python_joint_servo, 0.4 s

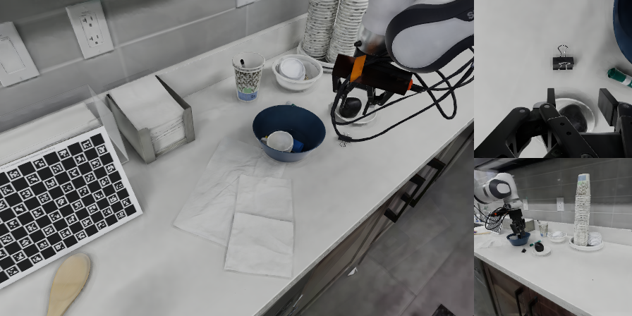R joints 14 6 -13 -128 -9 138 74, 556 0 111, 7 -11 -99, 90 43 1, 50. Camera 258 602 592, 52 -42 -74, -62 -78 1
arm.servo_j([0.252, 0.110, -0.220, -2.231, -0.154, 2.410, 1.289])
arm.gripper.move(0.050)

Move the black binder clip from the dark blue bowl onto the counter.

arm.servo_j([0.259, 0.111, -0.222, -2.219, -0.178, 2.389, 1.307])
